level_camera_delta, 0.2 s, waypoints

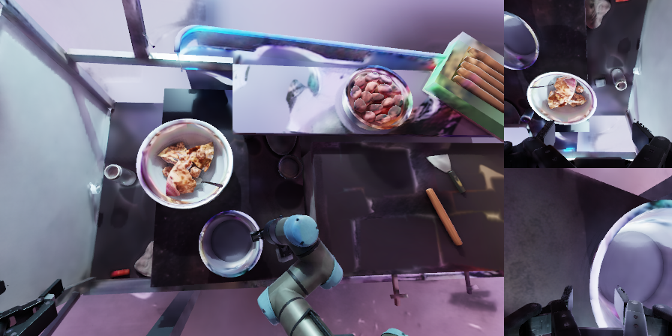R 105 870 -45, -22 97 -6, -94 -23 -27, 51. L -339 450 -107, 2 88 47, -100 1 1, 88. Camera 993, 8 97 22, 100 -8 0

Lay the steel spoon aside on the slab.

R496497504500502499499
